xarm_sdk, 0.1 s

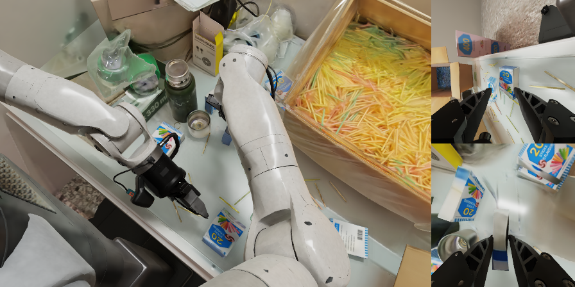R 431 -26 63, 16 9 -98, 24 -97 -5, 25. L 195 -92 80, -7 -80 -60, -1 60 -80, 44. Camera 102 -204 776, 32 23 -92, 58 -82 0
right.set_servo_cartesian([431.0, -26.4, 62.6, -177.2, -10.2, 13.6])
right.set_gripper_position(262)
left.set_servo_cartesian([195.3, -92.0, 80.4, -126.7, -3.0, 177.2])
left.set_gripper_position(452)

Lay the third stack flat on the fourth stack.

right.set_servo_cartesian([427.4, -29.3, 68.5, -177.2, -10.1, 13.5])
right.set_gripper_position(0)
left.set_servo_cartesian([195.3, -92.0, 80.4, -126.6, -2.9, 177.2])
